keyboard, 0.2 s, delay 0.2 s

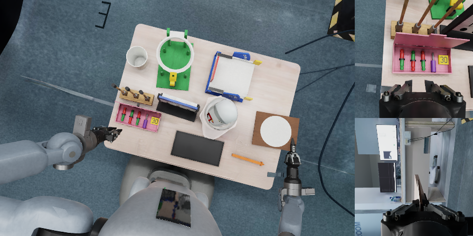R 525 1129 -49, 4 6 100, 0 100 -6, 4. L -244 1010 -1, 31 93 19, 93 -26 -25, 26. Camera 1138, 0 100 5, 100 0 0

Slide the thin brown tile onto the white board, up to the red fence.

R> r21 w4 i2 x4
